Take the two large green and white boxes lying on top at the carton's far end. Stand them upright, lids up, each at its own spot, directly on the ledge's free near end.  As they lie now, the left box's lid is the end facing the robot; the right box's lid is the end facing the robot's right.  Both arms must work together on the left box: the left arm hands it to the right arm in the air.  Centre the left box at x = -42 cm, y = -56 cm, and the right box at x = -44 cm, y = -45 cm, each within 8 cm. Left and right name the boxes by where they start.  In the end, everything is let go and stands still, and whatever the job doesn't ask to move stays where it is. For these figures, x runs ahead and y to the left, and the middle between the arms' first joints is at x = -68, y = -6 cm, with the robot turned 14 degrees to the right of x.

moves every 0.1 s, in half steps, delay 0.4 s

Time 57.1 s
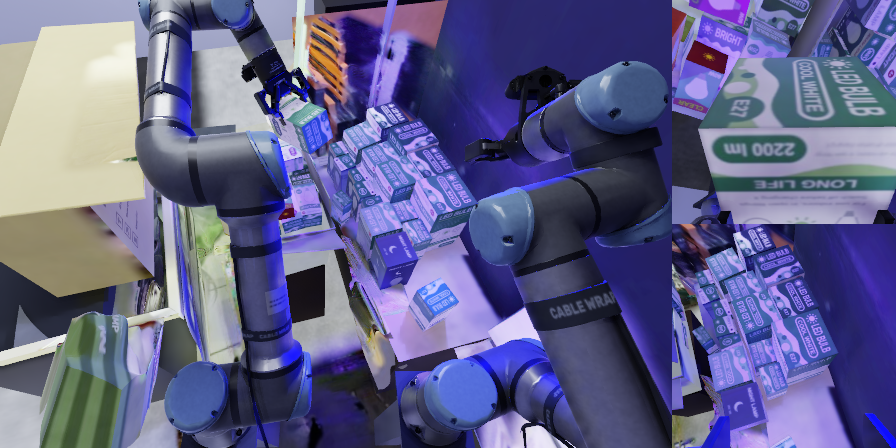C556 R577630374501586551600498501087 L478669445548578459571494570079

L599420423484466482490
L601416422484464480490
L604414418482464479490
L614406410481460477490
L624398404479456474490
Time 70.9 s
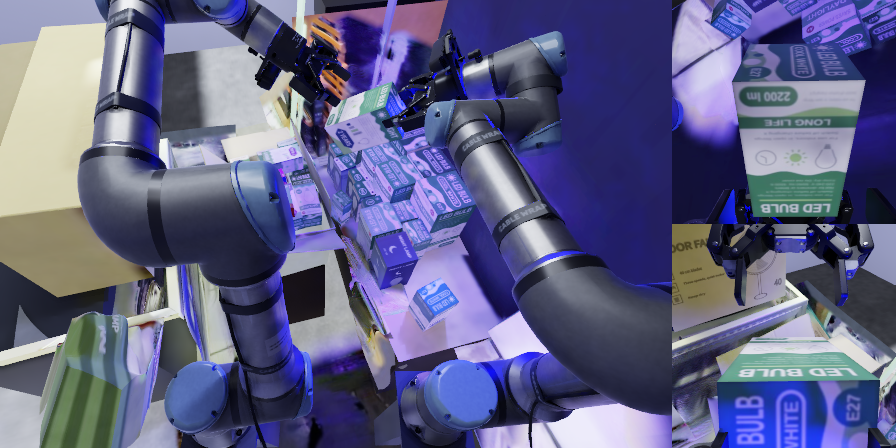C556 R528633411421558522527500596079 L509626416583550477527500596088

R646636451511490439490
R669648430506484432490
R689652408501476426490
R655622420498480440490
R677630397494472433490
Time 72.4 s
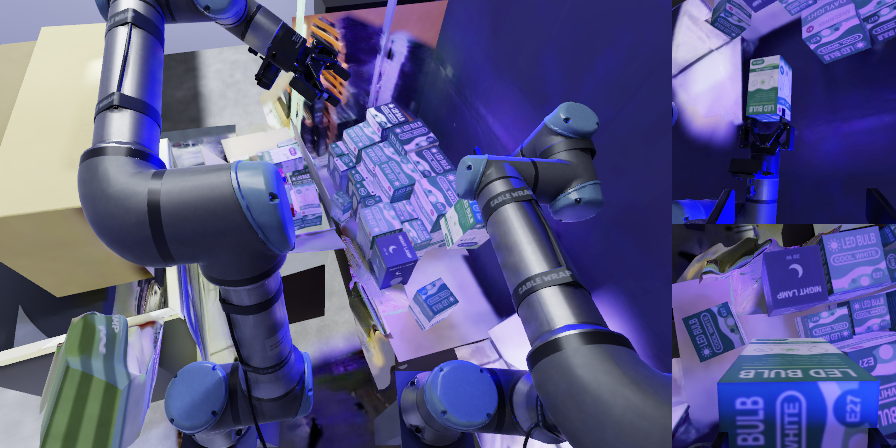C556 R592684378489599509486490599079 L509625416583550477527500596088

R511506488
R506504493
R503504497
R502504499
R500502498
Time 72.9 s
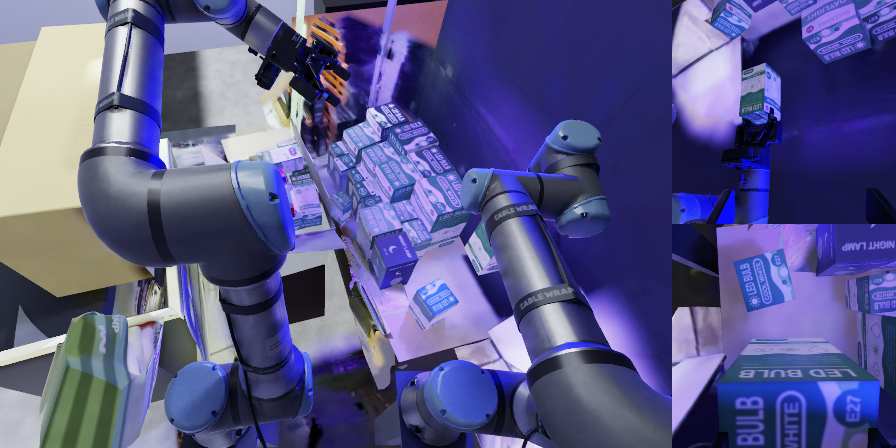C556 R604689368502600501475499597079 L509625416583550477527500596088

hold
R501512502
R503536515
R503574530
R506620545
R506662553
R504698550
R503724538
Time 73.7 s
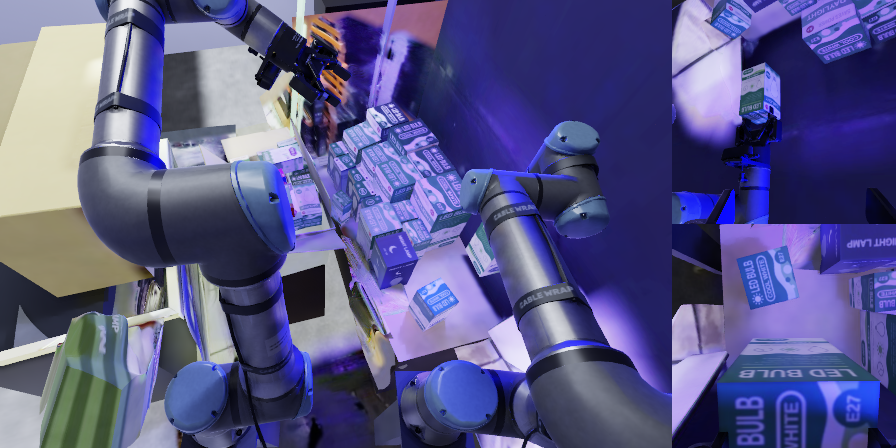C556 R604690368502600500475500597079 L509625416583550477527500596088

R501734521
R500732502
R498718483
R497692470
R496658464
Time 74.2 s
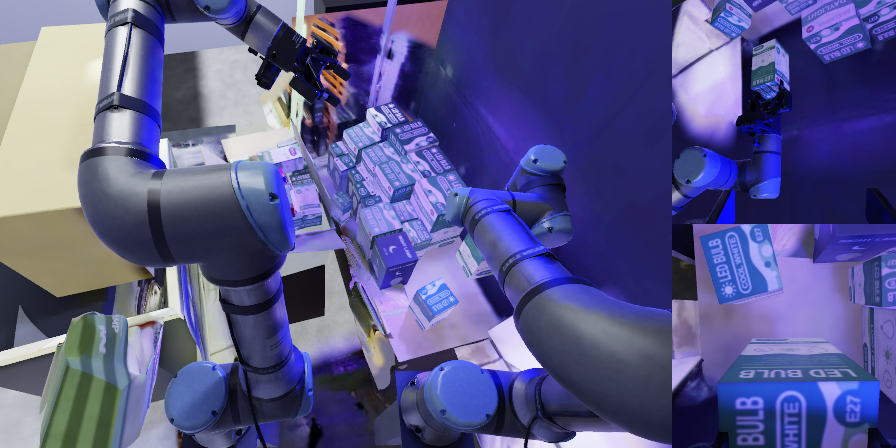C556 R605714376502600500475500597079 L509625416583550477527500596088

R496616466
R496574474
R498544483
R498522491
R499512496
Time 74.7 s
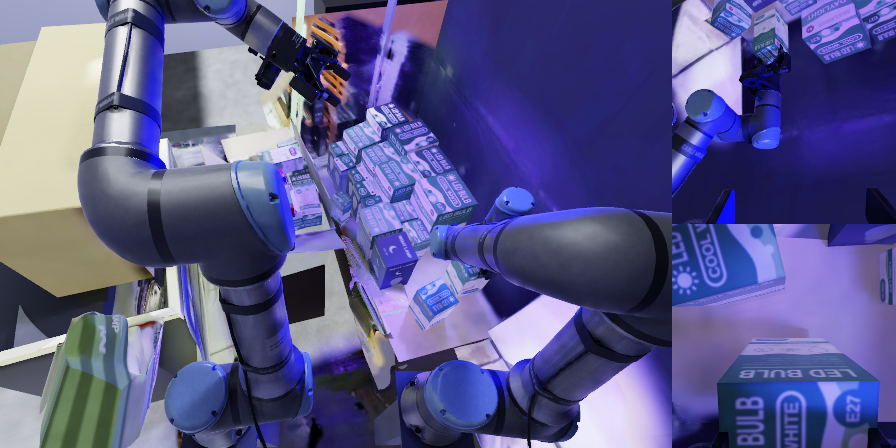C556 R605745374502600500475500597079 L509625416583550477527500596088

R499506498
hold
hold
hold
R500504500
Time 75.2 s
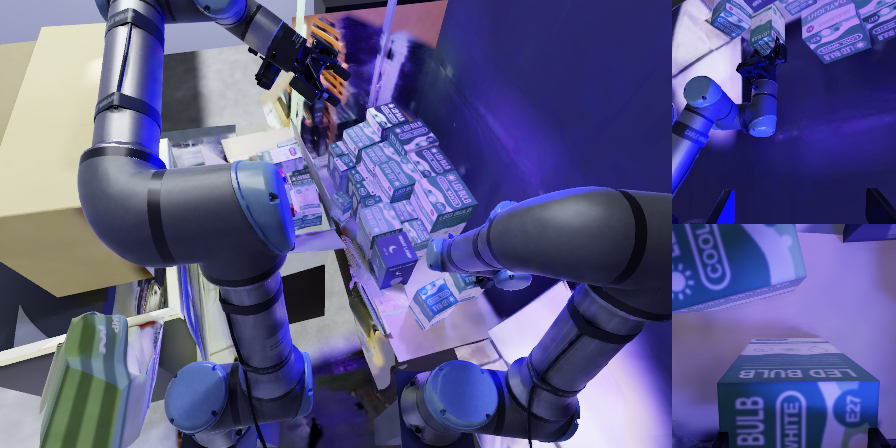C556 R605752372502600500475500597079 L509625416583550477527500596088

R500506500
R500506500
R500506500
R500506500
R500506500
R500506500
R500506500
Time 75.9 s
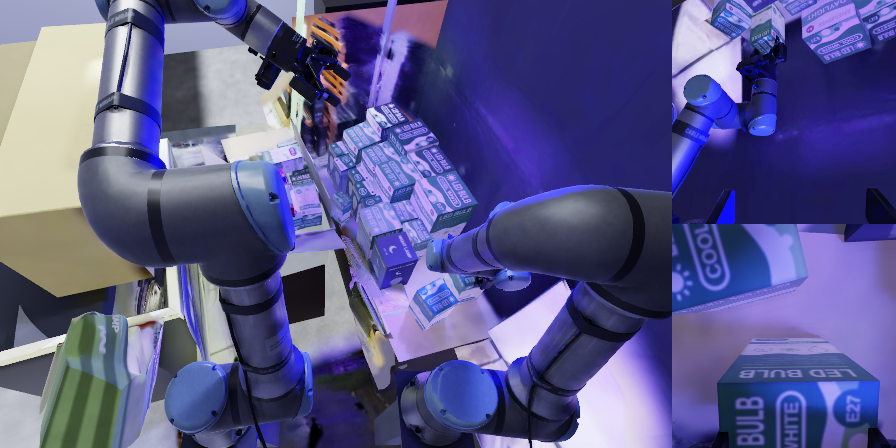C556 R604753372502600500475500597079 L509625416583550477527500596088

R500506500
R500506500
R500508500
R500508500
R500508500
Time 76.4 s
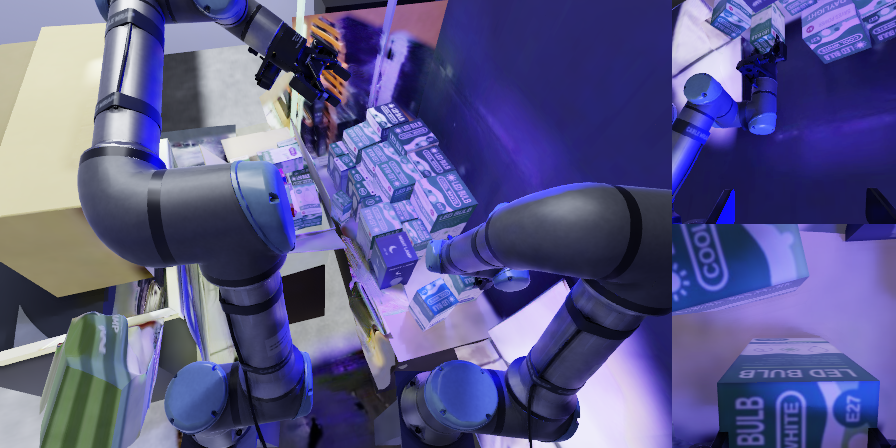C556 R604753372502600500475500597079 L509625416583550477527500596088

R500508500
R500500500
hold
hold
R499496498
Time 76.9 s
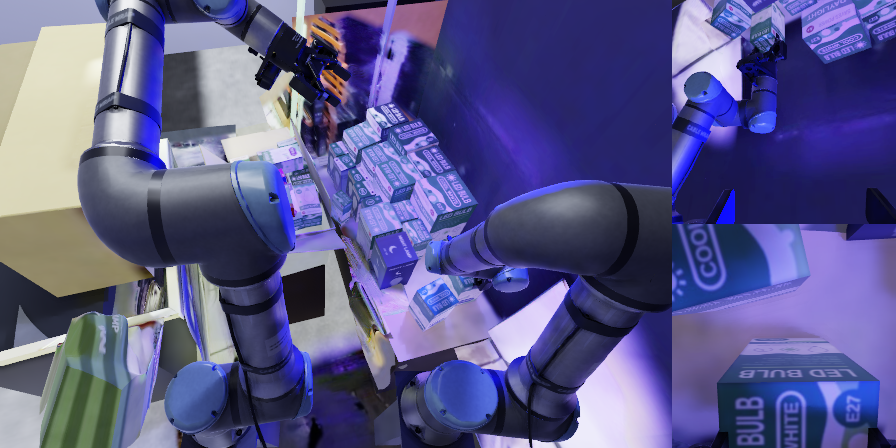C556 R604755372502600500475500597079 L509625416583550477527500596088

R499494498
R500494500
R500494500
R500496500
R500496502
hold
R500496502500500500514
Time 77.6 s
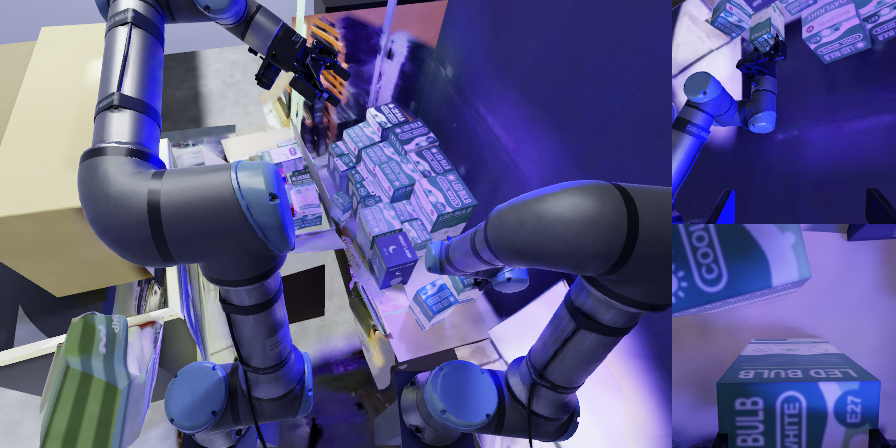C556 R604755371502600500475501597079 L509625416583550477527500596088

R500498502500500500509
R501498502500500500509
R501498502502500500509
R501498502502500500509
hold
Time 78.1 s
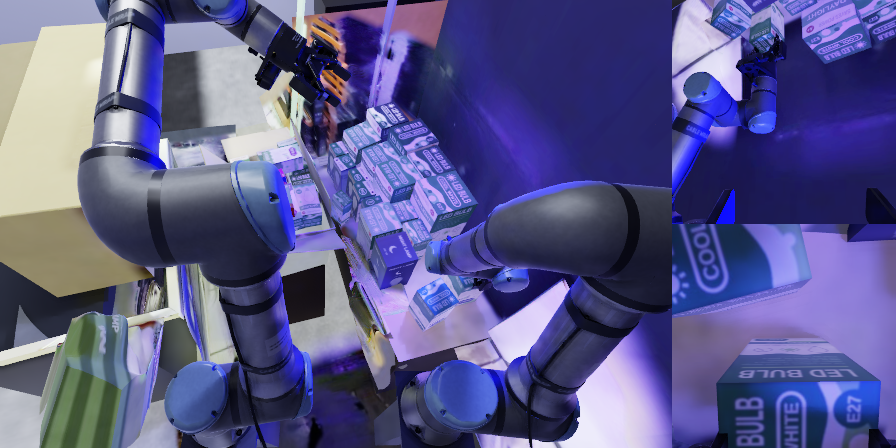C556 R604754371502600500475501597079 L509625416583550477527500596088

hold
hold
hold
hold
hold
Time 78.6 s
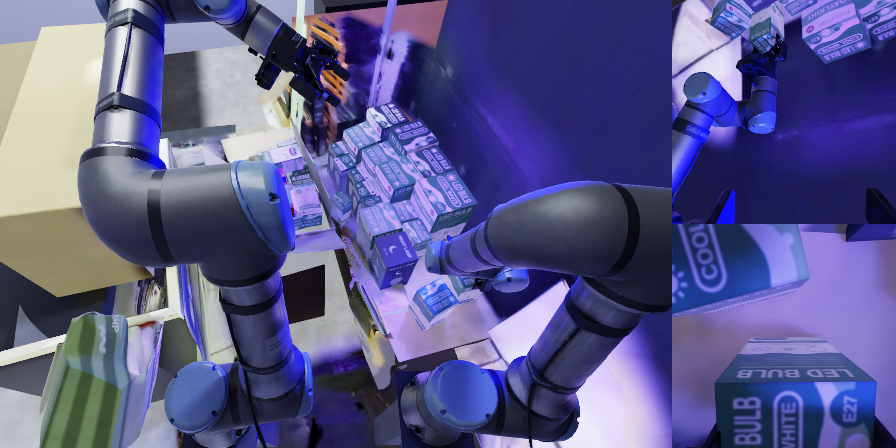C556 R604754371502600500475500597087 L509625416583550477527500596088

hold
R500478500
R500458500
R500426500
R500402502
R500374500
R500356500
R500382500
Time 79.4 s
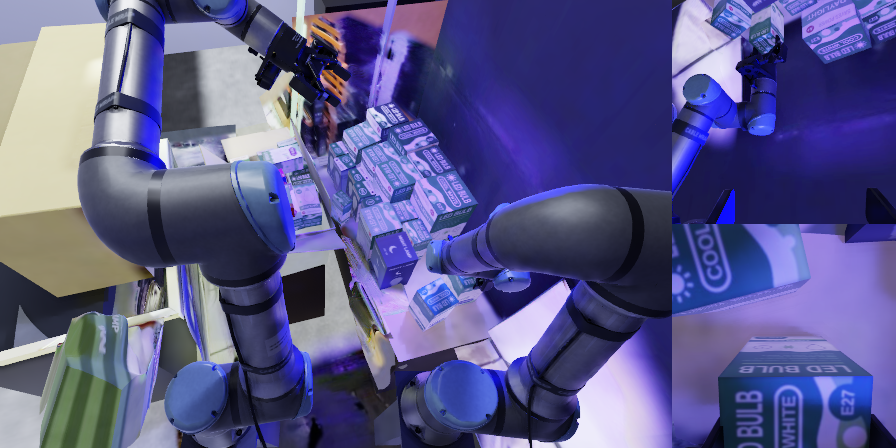C556 R604752371502600501475500597087 L509625416583550477527500596088

R500416500
R500452498
R500476500
R500488500
R500494500
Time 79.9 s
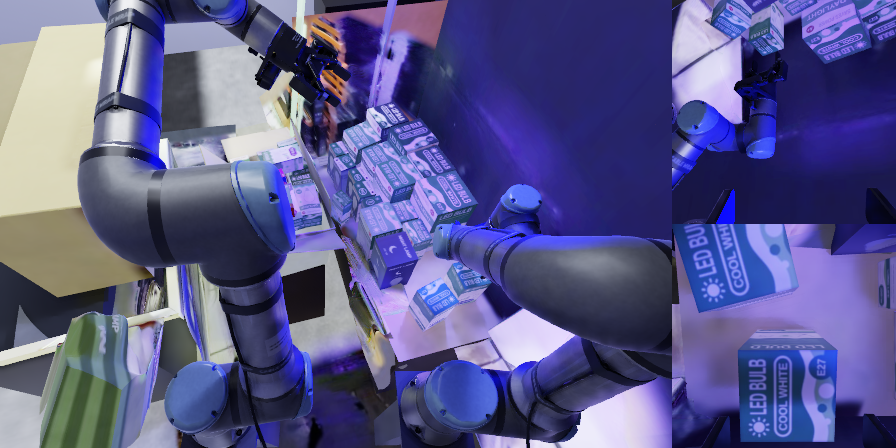C556 R604736372502600501475500597087 L509625416583550477527500596088

hold
hold
hold
hold
hold
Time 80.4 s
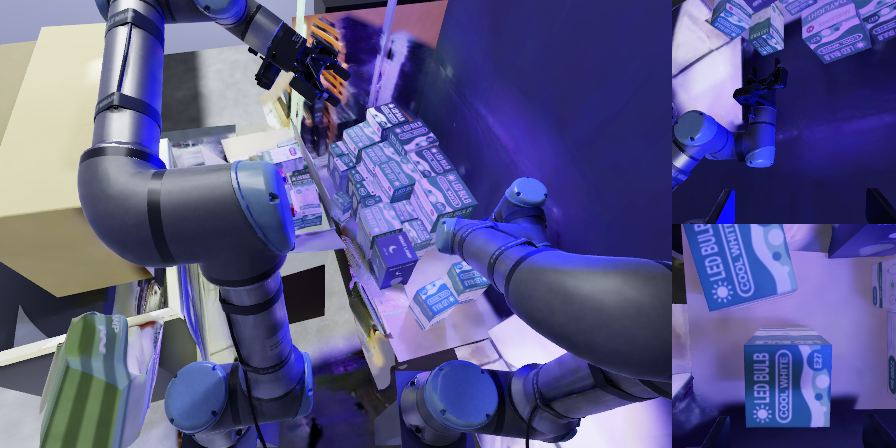C556 R604730371502600501475500597087 L509625416583550477527500596088

hold
hold
hold
hold
hold
